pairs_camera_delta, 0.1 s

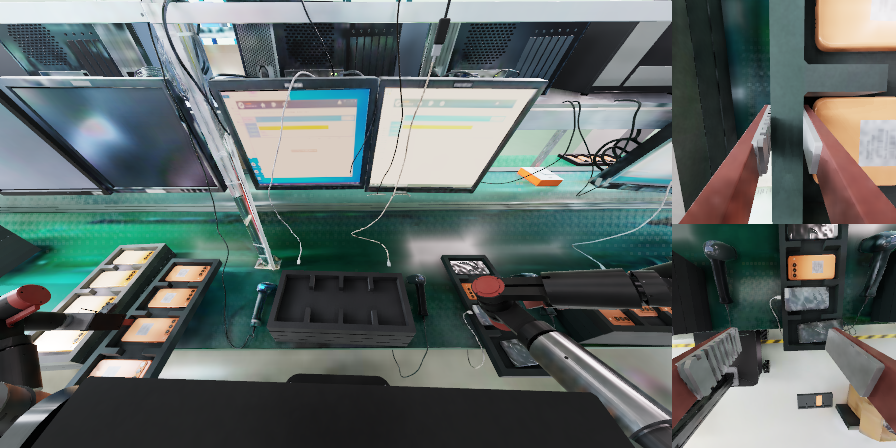R 534 205 479, 2 55 84, 100 2 -4, 69. L -731 339 650, 2 47 88, 100 0 -2, 19. Base. Head 0 41. Camera 789, -1 -73 -68

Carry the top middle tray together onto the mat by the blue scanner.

R: position x=+0 y=+0 z=+0 rotation rx=+0.0 ry=+0.1 rz=-0.1 grip=+1 | L: position x=+0 y=+1 z=+12 rotation rx=+0.0 ry=+0.0 rz=-0.1 grip=-19 | head pan=+0.0 tilt=-0.1
